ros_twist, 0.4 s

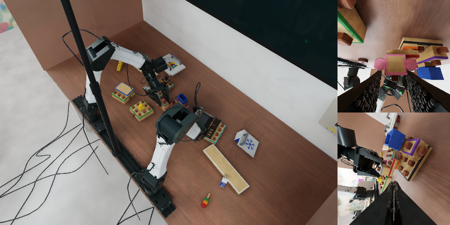R 334 -49 69, 16 93 -34, 31 -37 -88, 0. L 325 63 84, -1 -71 -70, 100 0 -1, 51. Camera -168 -549 1070, 38 44 -81, 76 -65 0

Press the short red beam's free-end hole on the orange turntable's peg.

right_twist: {linear: {x: 0.000, y: 0.000, z: 0.000}, angular: {x: 0.00, y: 0.00, z: 0.00}}
right_gripper: {position: 0.000}
left_twist: {linear: {x: -0.002, y: 0.006, z: 0.014}, angular: {x: 0.00, y: -0.01, z: 0.00}}
left_gripper: {position: 0.051}
